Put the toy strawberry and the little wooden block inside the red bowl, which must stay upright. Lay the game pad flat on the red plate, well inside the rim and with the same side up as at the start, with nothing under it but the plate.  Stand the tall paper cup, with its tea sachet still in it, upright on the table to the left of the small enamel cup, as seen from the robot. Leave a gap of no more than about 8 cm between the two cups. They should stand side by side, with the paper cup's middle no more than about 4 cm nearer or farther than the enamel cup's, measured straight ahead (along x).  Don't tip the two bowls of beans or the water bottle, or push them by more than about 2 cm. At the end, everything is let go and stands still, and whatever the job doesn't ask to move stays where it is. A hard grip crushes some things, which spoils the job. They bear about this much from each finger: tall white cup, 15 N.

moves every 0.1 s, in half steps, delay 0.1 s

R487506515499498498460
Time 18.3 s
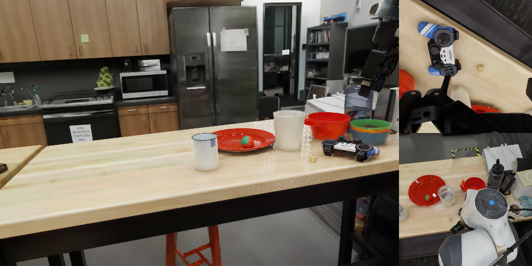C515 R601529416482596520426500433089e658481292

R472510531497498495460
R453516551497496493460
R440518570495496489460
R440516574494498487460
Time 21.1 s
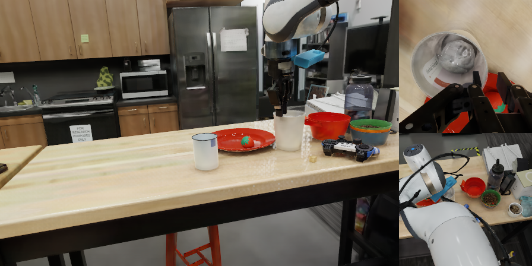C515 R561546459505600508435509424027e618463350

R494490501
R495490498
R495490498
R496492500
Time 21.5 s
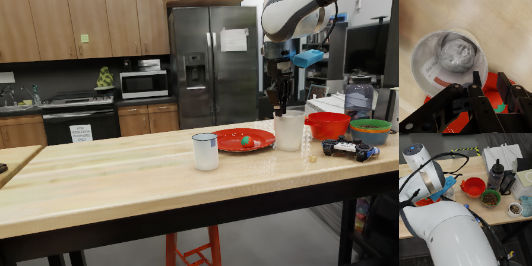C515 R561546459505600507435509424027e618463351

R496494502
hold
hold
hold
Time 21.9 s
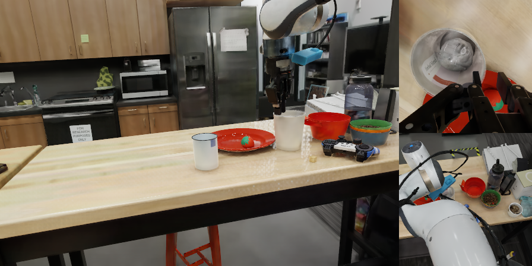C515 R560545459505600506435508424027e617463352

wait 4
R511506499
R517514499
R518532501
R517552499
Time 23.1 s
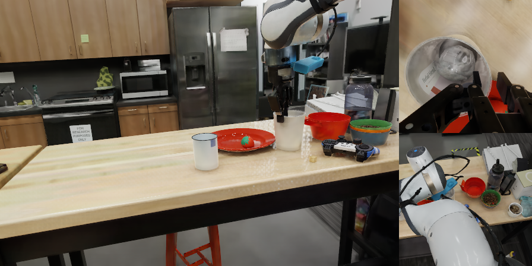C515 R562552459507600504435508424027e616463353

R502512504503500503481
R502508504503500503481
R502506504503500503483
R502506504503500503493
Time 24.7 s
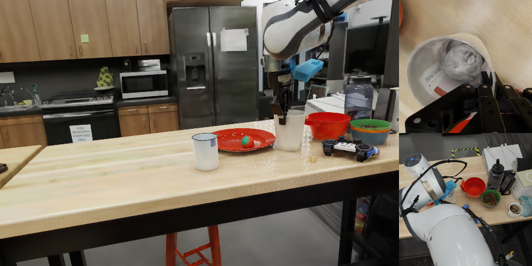C515 R563554460513598515438520424008e617463351

R508484507518504487500
R515466517510504493500
R519452522507504497500
R520434524507504497500
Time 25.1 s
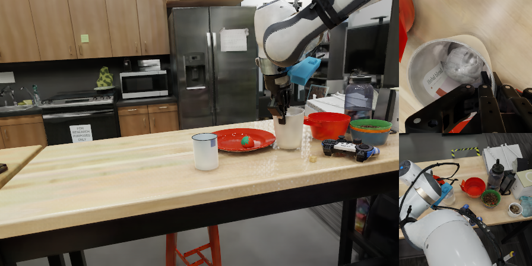C515 R563552460519596522439529426008e618462349

R521420526505504496500
R523410527501504493500
R526404528500502491500
R519430522498502492500
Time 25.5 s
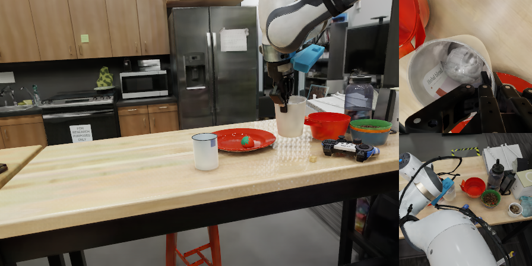C515 R565542462518595525438530428008e620462347

R513456518499502494500
R508480512497502495500
R506492508497502495500
R506494508497502493500
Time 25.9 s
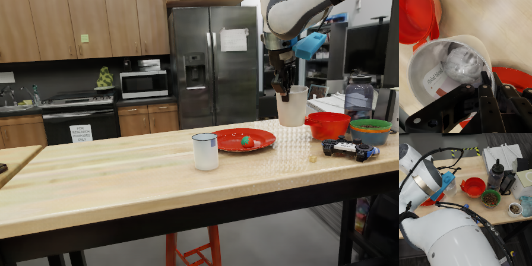C515 R567536464518595526438531428008e620462346

R506494508497502495500
R502494510497502495500
R501496511
R498500510
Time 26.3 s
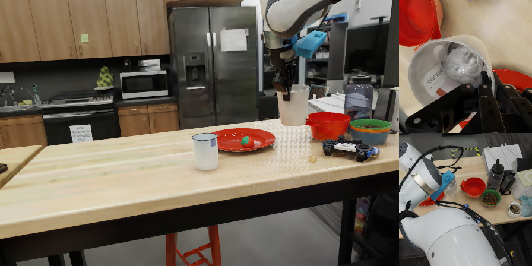C515 R568535464520595524438531428008e620462347

R499502507
R499502503
hold
hold
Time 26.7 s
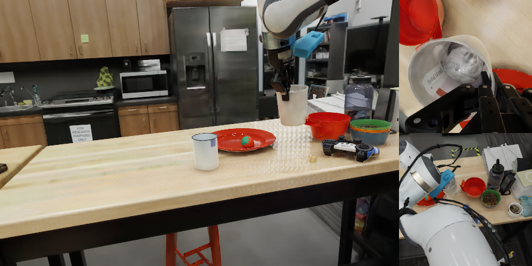C515 R567536465521595524438531428008e619462349

R501496497
R504498498
hold
hold
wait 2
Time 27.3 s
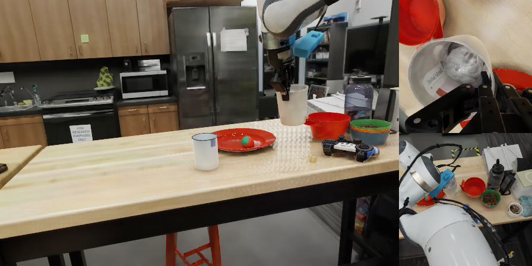C515 R567535465521595524439532428008e619462348

R500500496
R481494482
R462488469
R441482454500498500500
R426476446
R420474442499500503500
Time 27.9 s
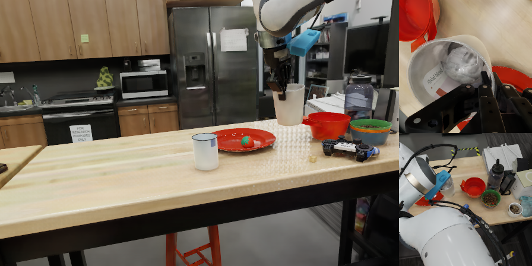C515 R562534461521595524440532426008e618462348

R418476441499500503500
R418478443497498503500
R417480444
R437486459
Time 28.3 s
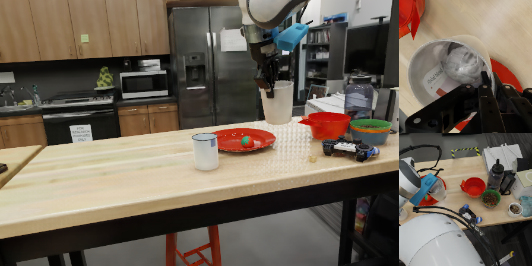C515 R551530453521595525443532425008e617462346

R432488459495500504500
R427490457494498505500
R416490451494498505500
R427496461494500505500
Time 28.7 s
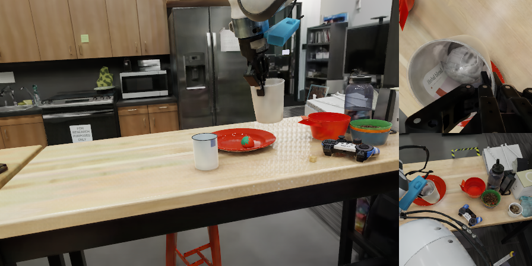C515 R542527446520595525445532423008e616462345

R422496461494498505500
R418498461493498503500
R409496456491496504500
R424498465493498503500
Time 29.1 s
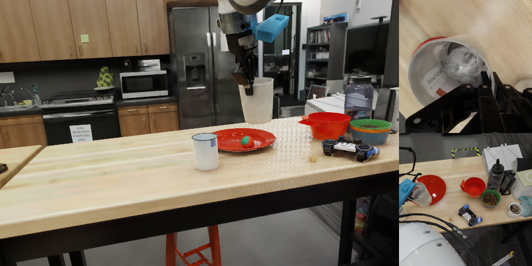C515 R533525439518595525448531420008e614462346

R419498463493496503500
R418498461492496506500
R408496454492494506500
R423498463493498503500
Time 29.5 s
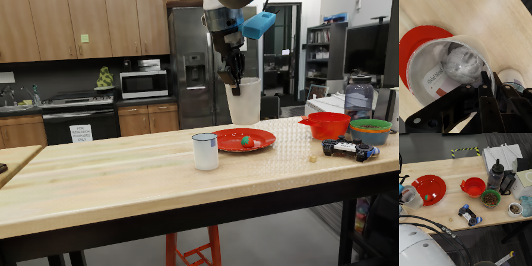C515 R523524433516596524452529417008e610463347

R420498460493498503500
R414498458491496504500
R406496453491494504500
R421498464491496504500
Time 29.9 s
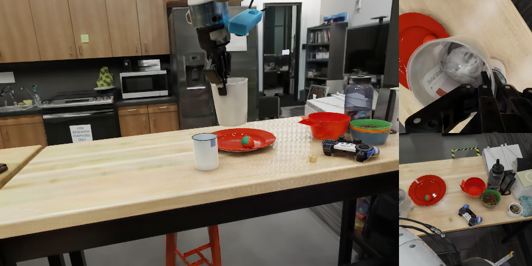C515 R513522427514596523456527414008e606464348

R418498461493496503500
R414498458491496504500
R405496452491496504500
R420498460493498503500
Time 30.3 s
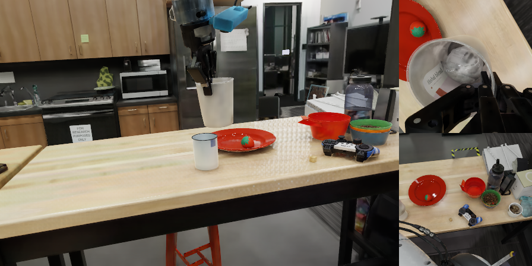C515 R504521421512597522460526412008e602466350

R415502460493496503500
R413506459491494504500
R403508452491494504500
R421508462493496503500
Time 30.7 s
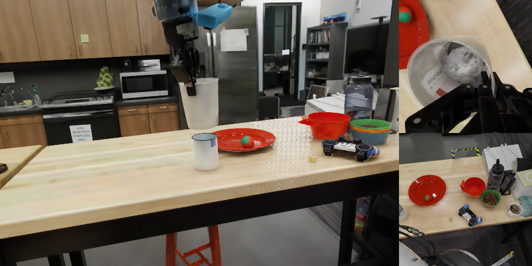C515 R494520415510597522464524410008e596468351

R418524465493496503500
R417540468493494503500
R419546469493494503500
R426568477493494503500
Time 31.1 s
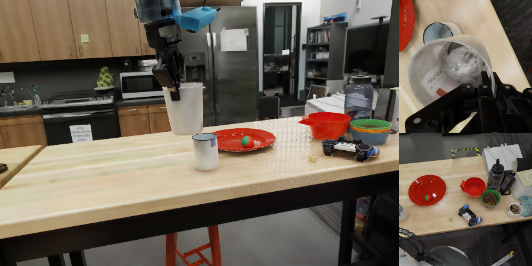C515 R485522410509598520469522408008e590471353

R432582487494496505500
R438594496494496507500
R451600503496496506500
R464598503496496506500
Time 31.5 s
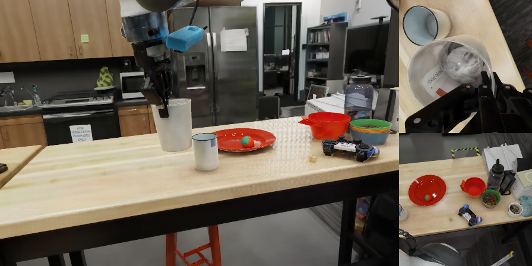C515 R478532408508598518472520406008e585474355

R476588505498498505500
R485566505498500505500
R489554505
R491546504
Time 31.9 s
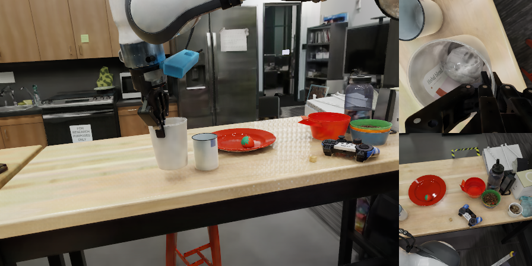C515 R475543409508598517474519405008e583476357

R491544504498500505500
R491542504
R490538502
R490532502
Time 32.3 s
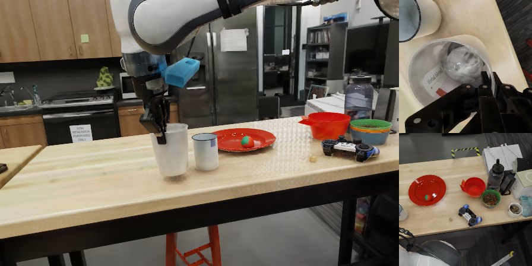C515 R475547410507598517474519405008e583476357

R487532501
R487532501
R488534503
R488532503
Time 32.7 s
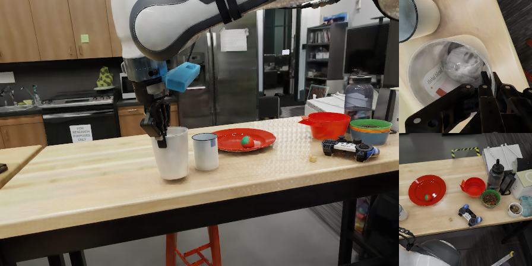C515 R475550410507598517474518405008e583476357

R488526503
R489520501
R489516501
R489516501
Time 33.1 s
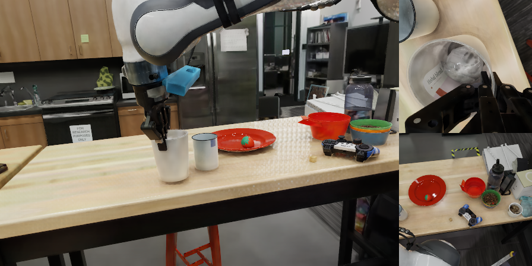C515 R475551410507598517474518405008e583477358

R489516501500500504520
R490514498500500504520
R494512496499500503518
R496506495499500503509
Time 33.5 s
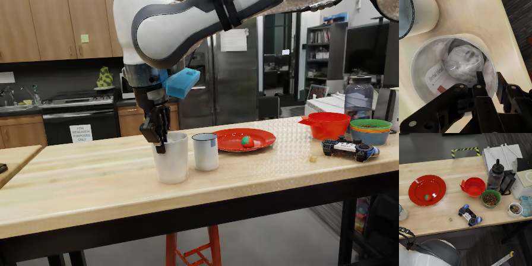C515 R474553411506598517474518405023e583477358

R497502495
R500500496
hold
hold
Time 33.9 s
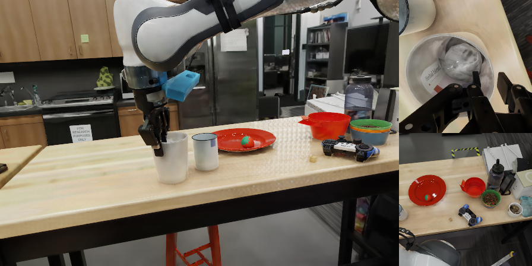C515 R473554410505598517474518405028e583477357

R502496499
R502496499
R502496499
R502496499
R502496499
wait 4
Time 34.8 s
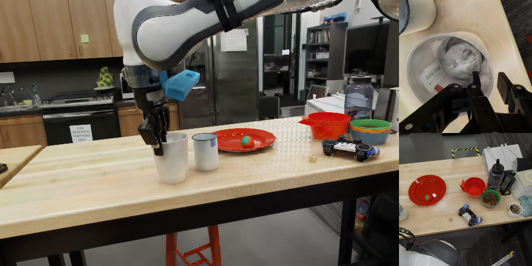C515 R473553410504598517474518405028e583476357

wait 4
R506480495500504500500
R510458489498508501500
R526434490496516502500
R541418494495524503500
R560426516495530504500
R573444534495532504500
